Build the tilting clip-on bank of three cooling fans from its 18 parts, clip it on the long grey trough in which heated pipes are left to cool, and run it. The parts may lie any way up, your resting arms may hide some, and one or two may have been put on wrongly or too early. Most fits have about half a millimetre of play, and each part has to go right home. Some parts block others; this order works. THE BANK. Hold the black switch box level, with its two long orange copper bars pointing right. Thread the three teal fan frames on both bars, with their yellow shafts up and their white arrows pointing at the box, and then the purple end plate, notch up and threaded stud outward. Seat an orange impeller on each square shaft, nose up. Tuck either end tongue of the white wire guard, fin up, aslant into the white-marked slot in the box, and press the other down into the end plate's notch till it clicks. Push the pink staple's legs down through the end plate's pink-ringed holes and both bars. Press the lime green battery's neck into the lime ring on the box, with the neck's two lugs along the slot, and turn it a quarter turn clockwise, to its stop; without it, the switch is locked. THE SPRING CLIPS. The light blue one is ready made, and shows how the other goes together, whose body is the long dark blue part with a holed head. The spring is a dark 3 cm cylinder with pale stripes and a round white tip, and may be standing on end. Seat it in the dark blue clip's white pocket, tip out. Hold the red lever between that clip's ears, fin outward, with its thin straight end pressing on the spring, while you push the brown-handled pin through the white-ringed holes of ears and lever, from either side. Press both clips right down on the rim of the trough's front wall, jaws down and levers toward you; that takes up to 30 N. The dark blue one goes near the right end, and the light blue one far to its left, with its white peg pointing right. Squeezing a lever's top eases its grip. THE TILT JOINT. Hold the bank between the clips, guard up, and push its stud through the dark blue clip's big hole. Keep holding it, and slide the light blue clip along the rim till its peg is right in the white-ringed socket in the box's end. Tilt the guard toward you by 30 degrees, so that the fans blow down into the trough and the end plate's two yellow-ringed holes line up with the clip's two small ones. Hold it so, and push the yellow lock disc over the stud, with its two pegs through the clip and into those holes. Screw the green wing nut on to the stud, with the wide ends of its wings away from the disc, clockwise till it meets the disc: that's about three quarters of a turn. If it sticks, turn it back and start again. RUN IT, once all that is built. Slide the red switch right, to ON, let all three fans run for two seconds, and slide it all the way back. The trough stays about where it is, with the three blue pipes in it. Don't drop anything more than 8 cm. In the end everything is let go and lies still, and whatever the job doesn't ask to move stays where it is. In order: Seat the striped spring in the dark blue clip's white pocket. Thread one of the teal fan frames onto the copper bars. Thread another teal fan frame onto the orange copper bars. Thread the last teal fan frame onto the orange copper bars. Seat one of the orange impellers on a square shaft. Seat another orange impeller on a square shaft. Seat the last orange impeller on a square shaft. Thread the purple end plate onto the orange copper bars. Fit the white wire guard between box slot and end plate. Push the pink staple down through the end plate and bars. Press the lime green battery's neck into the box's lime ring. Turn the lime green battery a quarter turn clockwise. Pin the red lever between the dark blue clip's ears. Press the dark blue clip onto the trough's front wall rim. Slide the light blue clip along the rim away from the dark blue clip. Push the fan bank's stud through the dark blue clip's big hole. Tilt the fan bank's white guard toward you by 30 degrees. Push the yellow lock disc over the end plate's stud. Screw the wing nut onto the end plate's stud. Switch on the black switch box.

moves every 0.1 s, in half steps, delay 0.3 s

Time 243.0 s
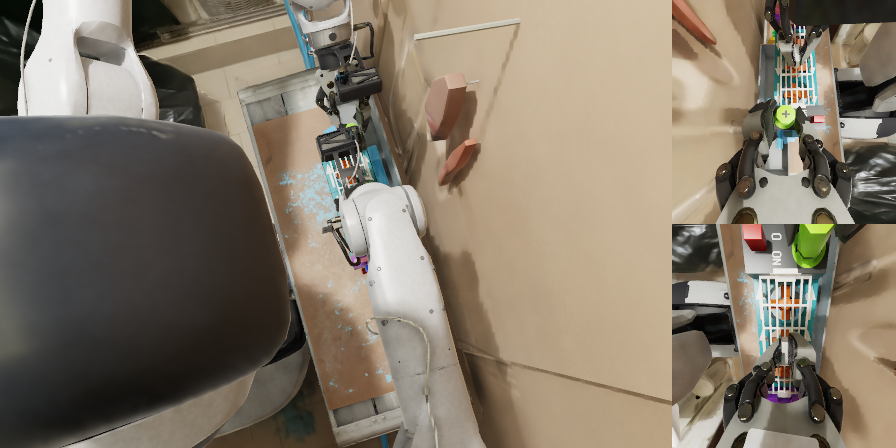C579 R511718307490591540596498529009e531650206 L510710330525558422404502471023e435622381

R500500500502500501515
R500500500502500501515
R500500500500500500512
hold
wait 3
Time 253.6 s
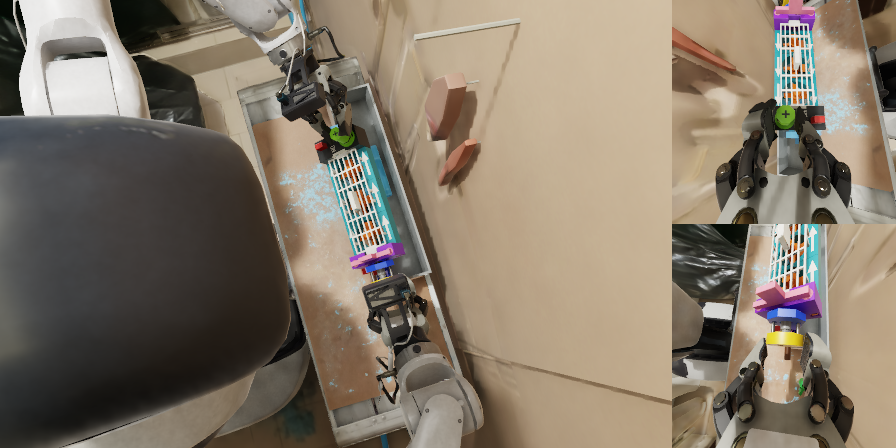C579 R523723267475559577595497532048e511664148 L505708328549550429415547475023e422616379

hold
R497500508
R497500514
R497500516
R495498513
R497498509
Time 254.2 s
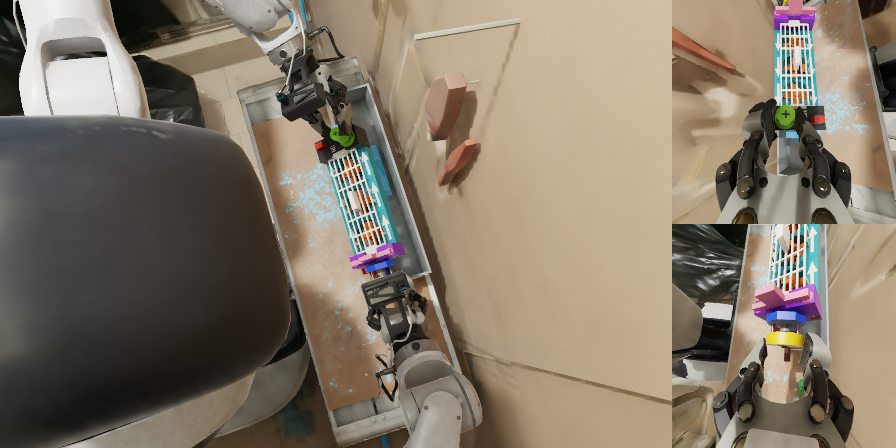C579 R523723268476560576595497532048e512665149 L505708328549550429415547475023e422616379

R499500510
R498500512
R496500511
R496500511
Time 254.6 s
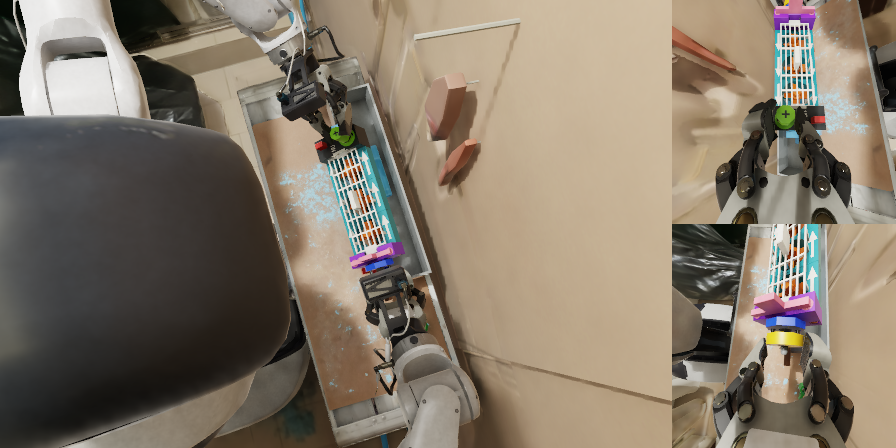C579 R522723270475560576595497532048e513665150 L505708329549551429416547475023e422616379

R499498508
R500498506
R499498504
hold
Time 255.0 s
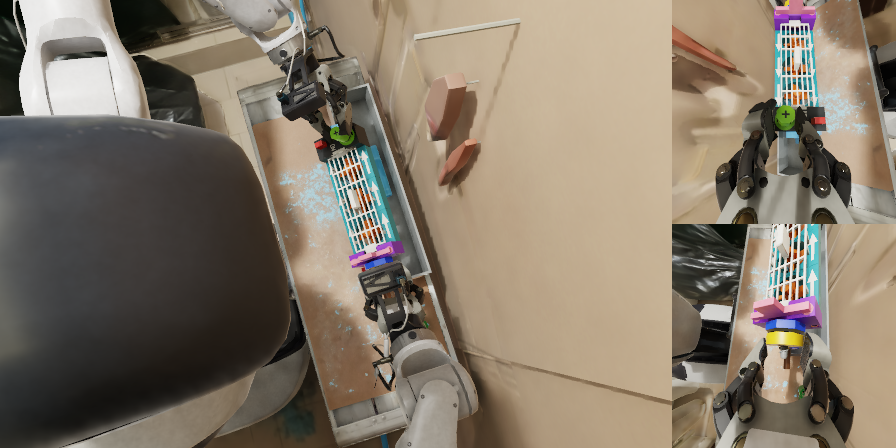C579 R522723272475560576595497532048e513666151 L505708329549551429416547475023e422616379

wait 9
R501498504500500500514 L499500497501500498490
R501498504500500500508 L496500499501500496490
R499498502500500500506
hold
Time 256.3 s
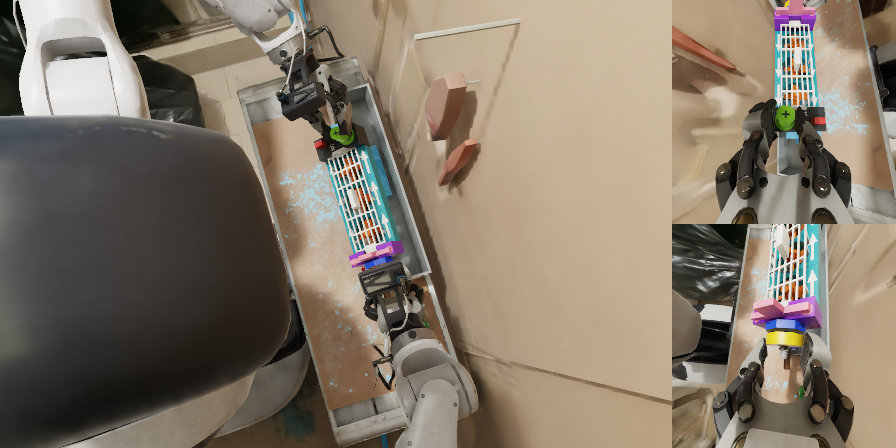C579 R522723272475560576595498532049e513666151 L505708329550550429416548475023e422616379

R505494487508502503500
R509488474513506505500
R513492464514508507500
R509492467513508507500
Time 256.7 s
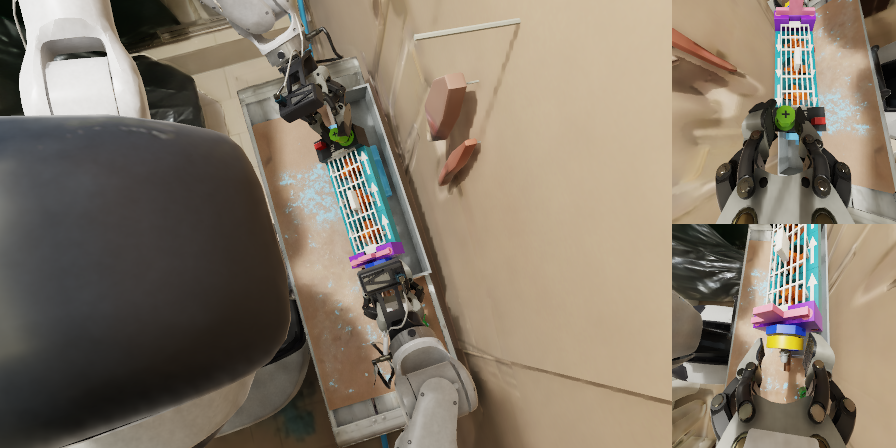C579 R522722272475557578595497532056e512666150 L505708328550550429416549475023e422616379

R509496475509506505500
R504500489504502501464
R501502498500500500464
R500500500500500500476
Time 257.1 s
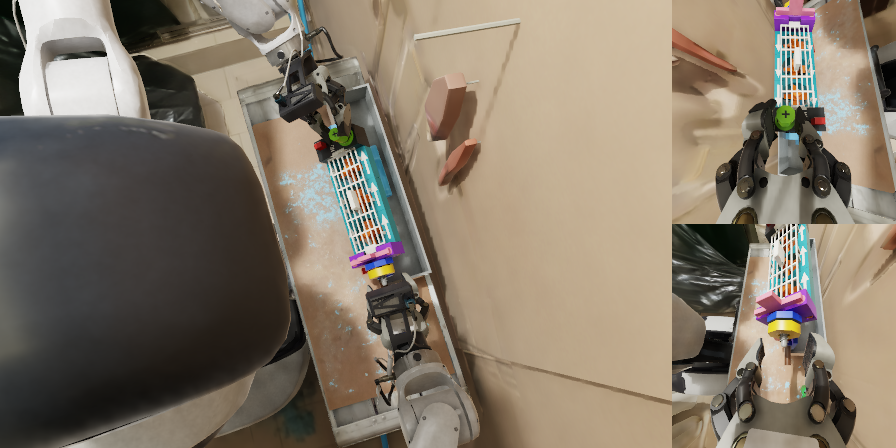C579 R524720267477549584596499527056e509665145 L505708328550550429416549475023e422616379

R500500500500500500494
R497500508
R495500513
R495500513
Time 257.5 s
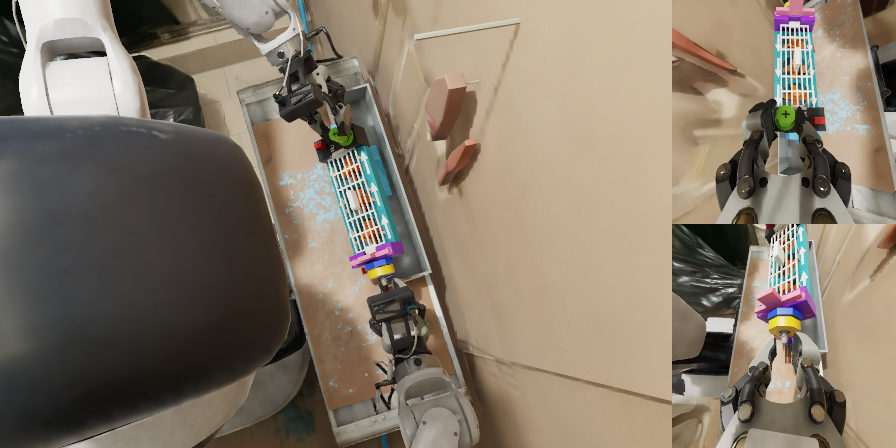C579 R524720266477549584596498527021e508665145 L505708328550550429416549475023e422616379

R497500509
R497500509
R497502508
R497502509
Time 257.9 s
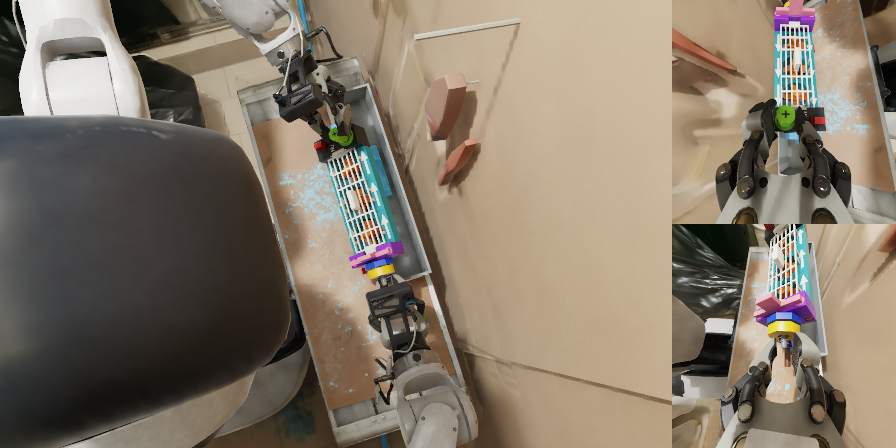C579 R523720268477549584596498527021e509665145 L505708328550550429416549475023e422616379

R497502509
R495500507
R496500505
R497500503
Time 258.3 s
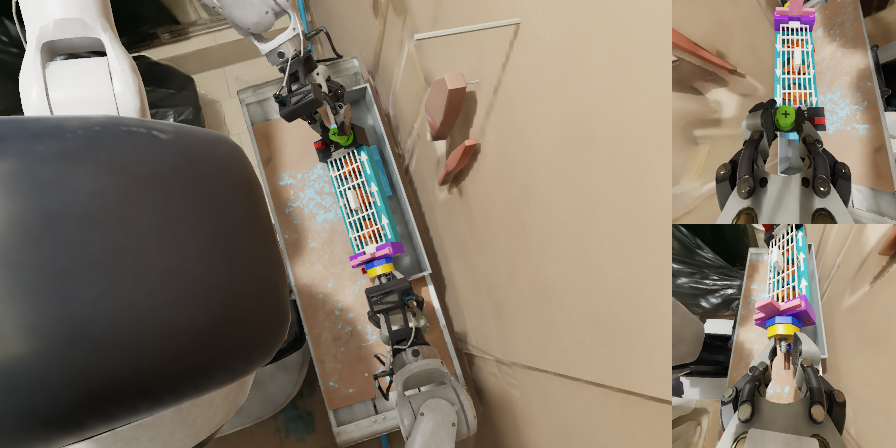C579 R523720270477549584596498527021e509666146 L505708328550550429416549475023e422616379

R497500503
R497500503
R497500503
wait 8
R504500476
R511500451
R519500452494488475500
R522496467490476450500
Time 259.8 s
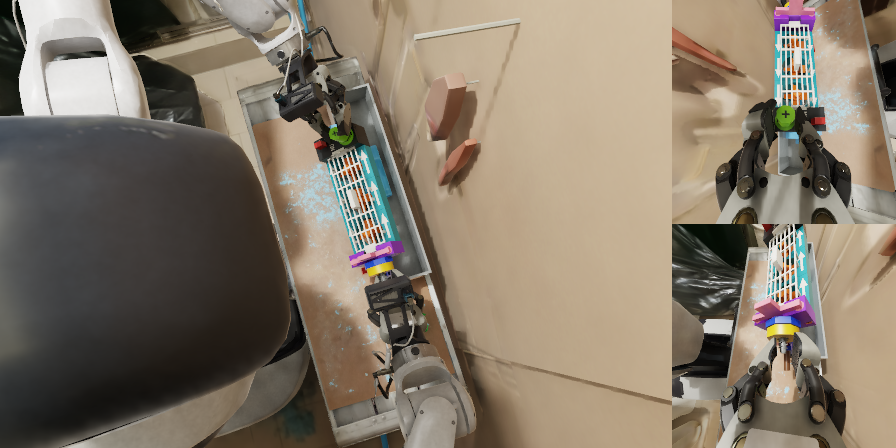C579 R523720270477548584596498528021e509666146 L505708329550550429416549475023e422616379

R519488483491466442500
R519496483489462441500
R518502485488460443520
R517504487490456444520
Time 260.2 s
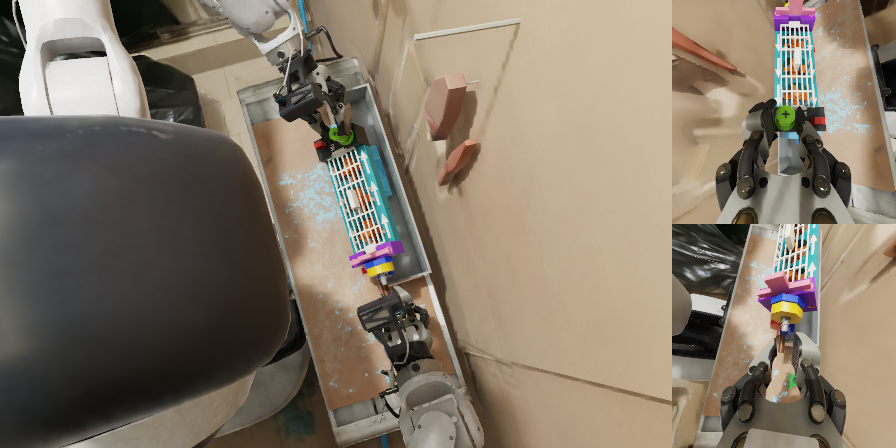C579 R526720262479560577586474543021e508662143 L505708328550550429416549475023e422616379

R517506487489454447512
R516510484484452450500
R518512485483450452500
R517512487484448454500
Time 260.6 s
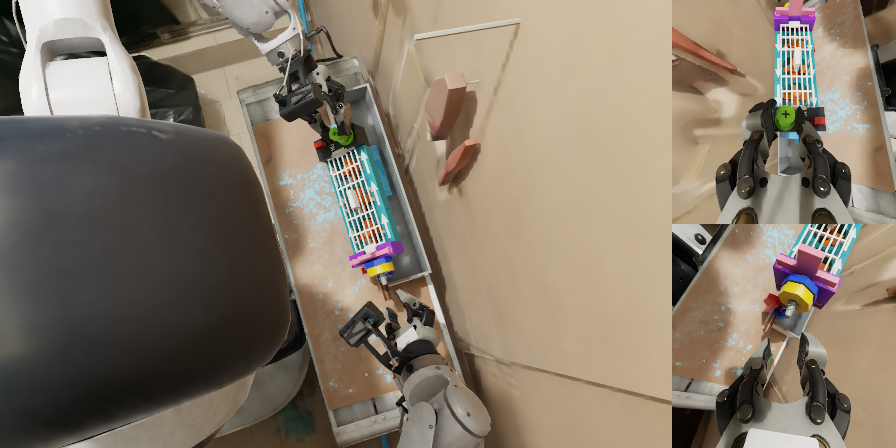C579 R530722258484574566551449569039e511660145 L505708328550550429416549475023e422616379

R518516485482446455500
R522518485481444457500e538450530
R524520485480442461500e540444537
R527522482477442462500
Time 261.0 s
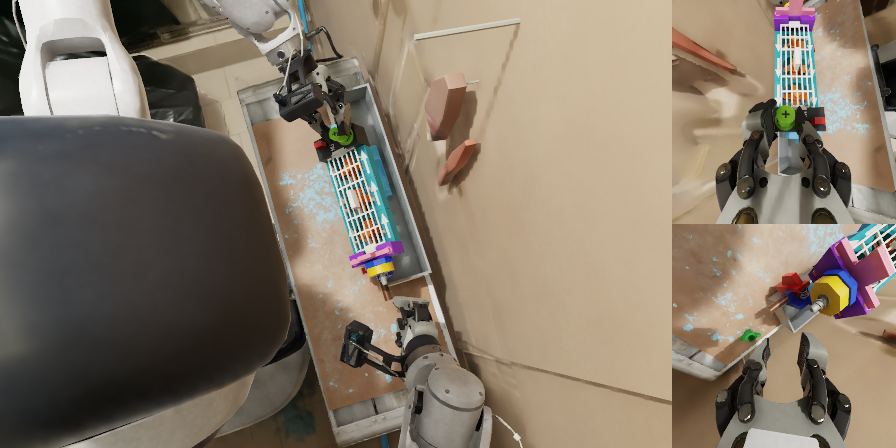C579 R533725255489586550502450586039e516655150 L505708328550550429416549475023e422616379

R527524484476442466500
R525526483475440468500
R524530485476440472500
R524534485476442477500
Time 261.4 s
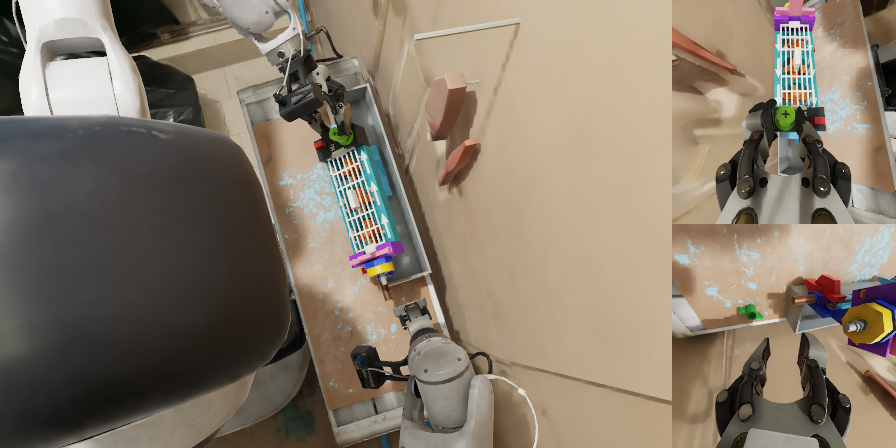C579 R537730252495594533453468583039e523646157 L505708328550550429416549475023e422616379

R522532486479454482500
R519528490481464487500e520456558
R516528491484466490500e518454564
R521530488483466488500
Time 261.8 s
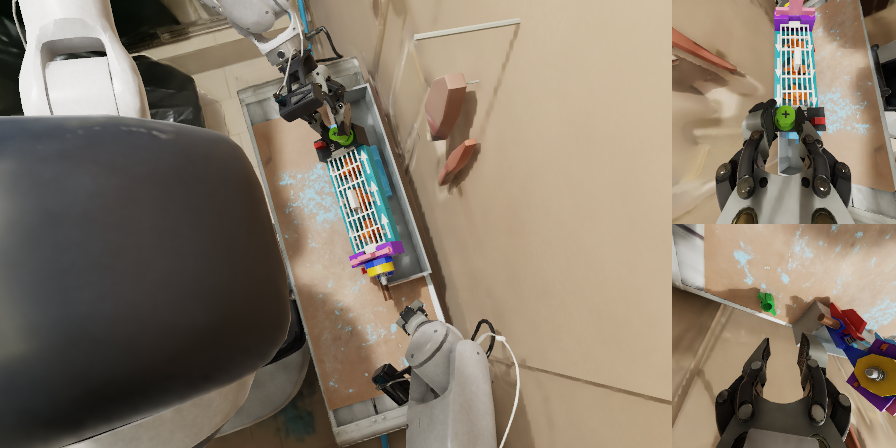C579 R541737249501598517420490560039e528639168 L505708328550550429416549475023e422616379

R521542488484466490500
R514550490486468493500
R510554491489480496500e508490567
R504552495492488497500e506488566
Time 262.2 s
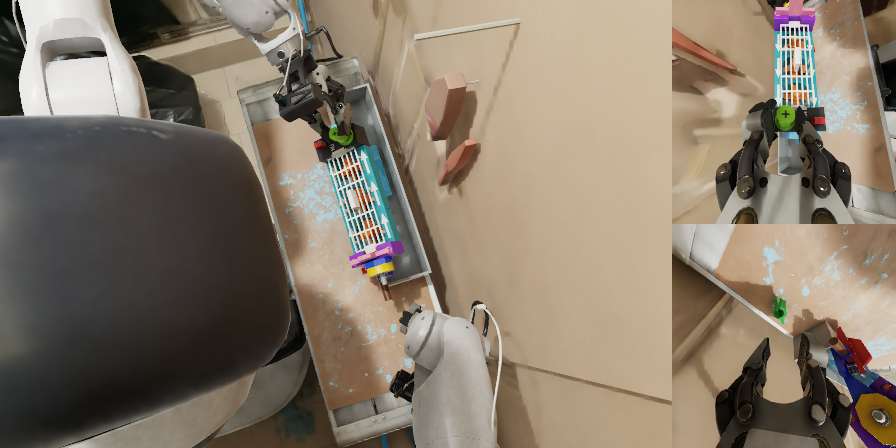C579 R544744248505600508407501538039e531634179 L505708328550550429416549475023e422616379

R511526493493494495500
R506508496
hold
hold
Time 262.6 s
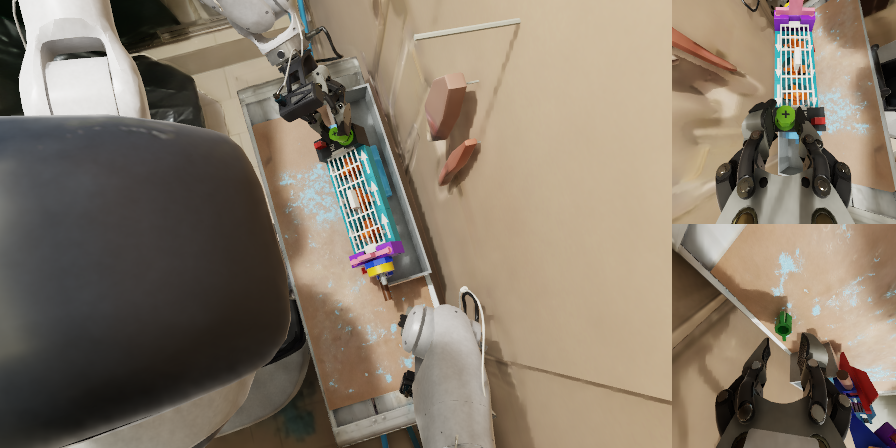C579 R545753247506600503404505528039e533634189 L505708328550550429416549475023e422616379

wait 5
R500514500498496506500
R500526500496496511500
R498528499496496511500
R497518501497498508500e500488542
R498514499e499478546
